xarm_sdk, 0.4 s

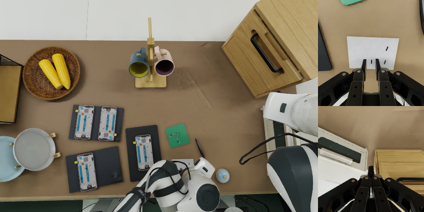R 535 -374 330, 16 -30 -94, 87 49 0, 0. L 296 -112 36, 0 2 -100, 3 -100 -2, 20. Camera 468 28 873, 16 -4 -99, -2 -100 3
right.set_servo_cartesian([534.6, -373.9, 330.4, -179.7, 19.8, 119.4])
right.set_gripper_position(4)
left.set_servo_cartesian([295.7, -111.9, 35.5, -179.0, -0.1, 1.8])
left.set_gripper_position(197)

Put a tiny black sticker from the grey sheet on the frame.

right.set_servo_cartesian([536.3, -373.6, 330.3, -179.7, 19.8, 119.4])
right.set_gripper_position(0)
left.set_servo_cartesian([287.8, -113.8, 16.9, -179.9, -0.2, 2.1])
left.set_gripper_position(198)
